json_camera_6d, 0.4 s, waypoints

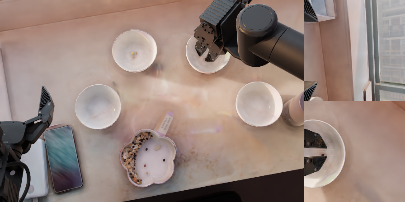R 151 -124 1019, 0 22 98, 76 63 -14, 17. L -286 -40 815, -3 -86 51, 100 -2 2, 108. Camera 998, 0 -22 -98
{"right": {"position": [0.151, -0.124, 1.019], "rotation": [0.645, -0.745, 0.168, 0.764, 0.629, -0.143], "gripper": 0.017}, "left": {"position": [-0.286, -0.040, 0.815], "rotation": [0.006, -0.515, -0.857, 1.000, -0.021, 0.020], "gripper": 0.108}}

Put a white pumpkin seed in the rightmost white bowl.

{"right": {"position": [0.148, -0.125, 0.986], "rotation": [0.643, -0.747, 0.168, 0.766, 0.626, -0.150], "gripper": 0.018}, "left": {"position": [-0.286, -0.040, 0.815], "rotation": [0.007, -0.516, -0.857, 1.000, -0.021, 0.021], "gripper": 0.108}}
